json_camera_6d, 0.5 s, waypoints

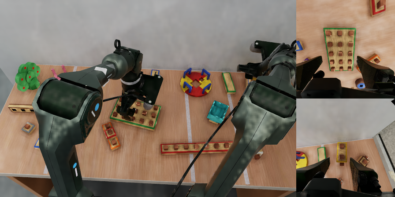R 384 -79 837, 9 12 99, 98 17 -11, 54. L -48 22 792, 2 58 81, -29 78 -55, 99. Camera 712, 0 -58 -81
{"right": {"position": [0.384, -0.079, 0.837], "rotation": [0.182, -0.978, 0.104, 0.979, 0.170, -0.112], "gripper": 0.054}, "left": {"position": [-0.048, 0.022, 0.792], "rotation": [0.956, 0.229, -0.183, -0.293, 0.782, -0.551], "gripper": 0.099}}

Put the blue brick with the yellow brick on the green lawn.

{"right": {"position": [0.392, -0.074, 0.894], "rotation": [0.168, -0.982, 0.080, 0.981, 0.159, -0.112], "gripper": 0.054}, "left": {"position": [-0.047, 0.022, 0.792], "rotation": [0.956, 0.229, -0.183, -0.293, 0.782, -0.551], "gripper": 0.100}}
